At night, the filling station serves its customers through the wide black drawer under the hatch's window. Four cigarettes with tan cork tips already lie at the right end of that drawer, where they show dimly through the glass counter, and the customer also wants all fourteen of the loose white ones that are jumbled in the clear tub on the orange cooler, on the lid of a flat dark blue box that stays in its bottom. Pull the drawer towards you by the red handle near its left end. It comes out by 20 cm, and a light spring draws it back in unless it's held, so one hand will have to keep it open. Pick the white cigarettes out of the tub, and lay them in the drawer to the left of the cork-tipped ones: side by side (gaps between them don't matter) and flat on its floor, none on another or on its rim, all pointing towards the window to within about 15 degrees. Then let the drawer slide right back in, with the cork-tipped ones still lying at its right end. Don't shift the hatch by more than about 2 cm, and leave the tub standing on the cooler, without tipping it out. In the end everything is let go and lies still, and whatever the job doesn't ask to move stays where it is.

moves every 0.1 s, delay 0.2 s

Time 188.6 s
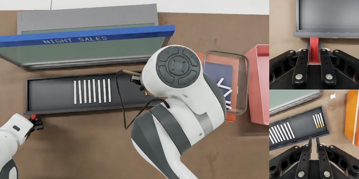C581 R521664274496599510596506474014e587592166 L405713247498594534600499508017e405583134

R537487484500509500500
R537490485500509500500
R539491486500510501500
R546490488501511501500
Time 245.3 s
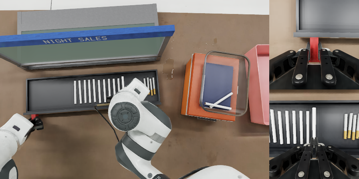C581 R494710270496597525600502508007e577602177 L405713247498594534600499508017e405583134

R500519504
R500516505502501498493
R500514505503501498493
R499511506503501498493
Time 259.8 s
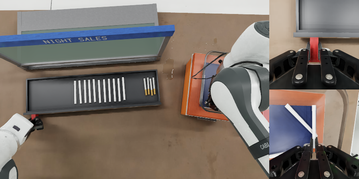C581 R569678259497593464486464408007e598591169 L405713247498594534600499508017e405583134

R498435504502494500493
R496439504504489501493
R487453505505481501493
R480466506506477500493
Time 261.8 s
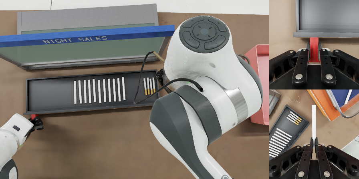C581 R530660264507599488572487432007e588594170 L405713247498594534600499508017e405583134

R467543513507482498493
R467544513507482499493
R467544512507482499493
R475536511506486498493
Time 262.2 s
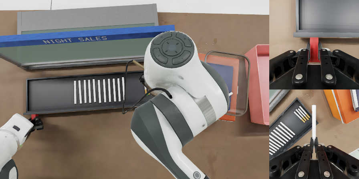C581 R519671267506600494584492446007e584596173 L405713247498594534600499508017e405583134

R476536510506485498493
R474538511506483499493
R472540511506482499493
R471545511507479500493
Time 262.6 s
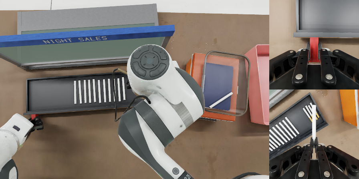C581 R513679268506600498590494457007e582598175 L405713247498594534600499508017e405583134

R470548511508477500493
R476540509507481499493
R480539507507480499493
R481538507508477500493
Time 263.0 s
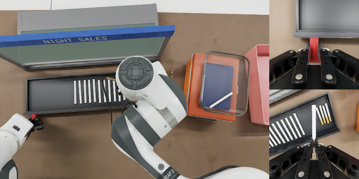C581 R505690270503600504597498476007e579601177 L405713247498594534600499508017e405583134

R485537506508475501493
R489537504508475501493
R494538502506482500493
R497537500504489499493
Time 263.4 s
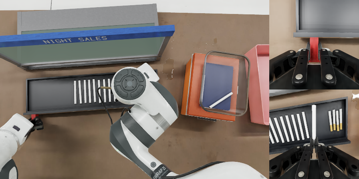C581 R500699271499599510600501498007e578602178 L405713247498594534600499508017e405583134

R498534500503495499493
R497527501503497499493
R497523501503498499493
R498521500502498499493
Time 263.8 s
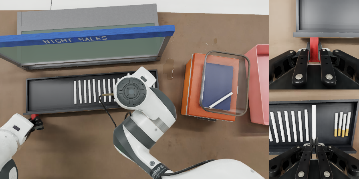C581 R500707271498599512600501506007e578603179 L405713247498594534600499508017e405583134

R498520500
R497517500
R497517501503499499493
R497517500503499499493
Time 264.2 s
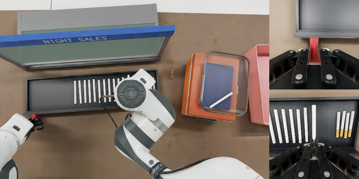C581 R500710270499599511600501506007e577604180 L405713247498594534600499508017e405583134

R497518500503499499493
R497519499
R497517500
R497514501
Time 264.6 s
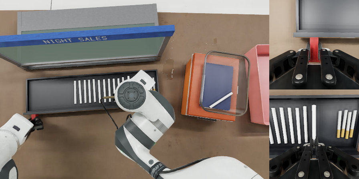C581 R500712269499599511600501507007e577604180 L405713247498594534600499508017e405583134

R497512501
R496510502
R496509501
R496507500
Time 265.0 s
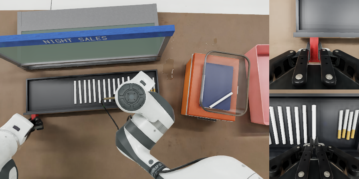C581 R501714270499599513600500508007e577604181 L405713247498594534600499508017e405583134

R498503500
hold
R500498500
R500498500
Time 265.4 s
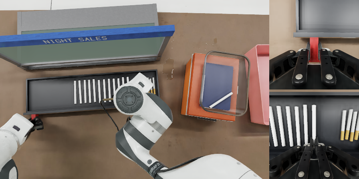C581 R500716270499599514600500507007e576605181 L405713247498594534600499508017e405583134

R500498500
R500498500
R500498500
R500498501
R501498501
R501498501
R501498501
R501498500
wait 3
R502499500500500500514
R502499500500500500507
R501499500500500500507
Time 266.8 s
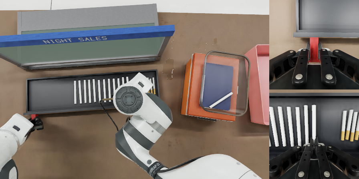C581 R499716270499599514600500507012e576605181 L405713247498594534600499508017e405583134

R501499499
hold
hold
hold
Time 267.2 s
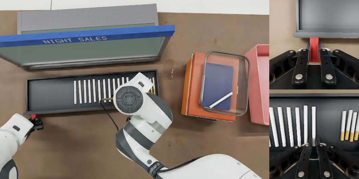C581 R499716270499599514600500507014e576605181 L405713247498594534600499508017e405583134

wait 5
R501489499
R501478499
R505463498499507500500
R508453498498513501500
R518443497497519502500
R526438496496522504500
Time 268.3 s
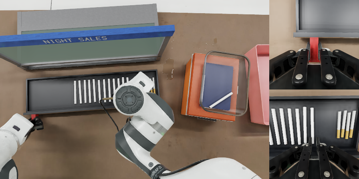C581 R501708270501599515600499503014e578602178 L405713247498594534600499508017e405583134

R535437496495522504500
R540438495495520504500
R544441494496518504500
R545443493496517504500
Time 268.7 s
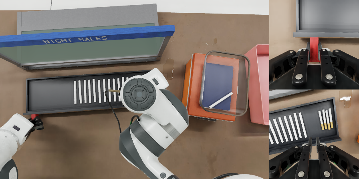C581 R512689270503599513598499482014e583596171 L405713247498594534600499508017e405583134

R548447491496519505500
R549450490496521505500
R546460490496520505500
R542469490496519505500
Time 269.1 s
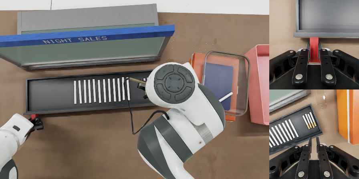C581 R527671269504599510593500464014e590590163 L405713247498594534600499508017e405583134

R538477490496517505500
R524487492497512505500
R525491493497512505505
R528492493497513505505
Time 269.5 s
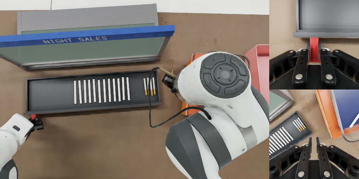C581 R542661268505600508585500448014e595587157 L405713247498594534600499508017e405583134

R535491493496515505505
R526492493497512504500
R528494493498512505500
R529496492498513505500
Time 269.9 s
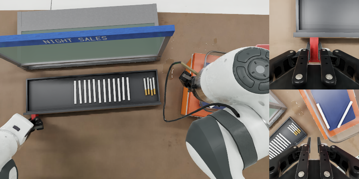C581 R553658267505600505578500437019e598585154 L405713247498594534600499508017e405583134

R535498492497514505500
R527499493498511505500
R528501494498511505500
R526504493498511504500
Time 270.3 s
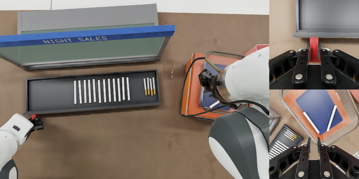C581 R564657266504600503569499427019e601584151 L405713247498594534600499508017e405583134

R526505494498510504500
R523505494498509504500
R514503496499507505500
R510503496499506505500
